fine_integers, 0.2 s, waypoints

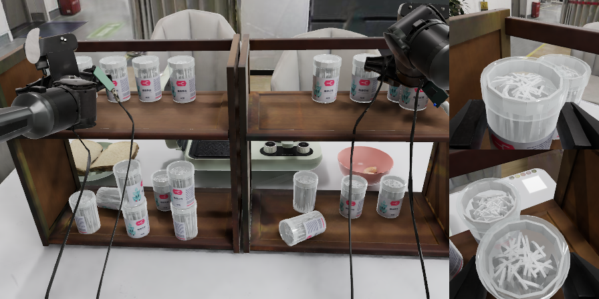R 463 -304 329, 75 -34 -57, -42 -91 0, 49. L 467 334 332, 86 48 -16, 49 -87 0, 49. Camera -249 -31 604, 86 8 -50, 7 -100 -3
46301,-30390,32926,25645,-5601,13376,4933,46707,33383,33230,-21050,-5518,-17855,4888

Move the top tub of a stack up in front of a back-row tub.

46401,-30543,32022,25653,-5603,13377,3902,46773,33559,32020,-21003,-5684,-17845,3870
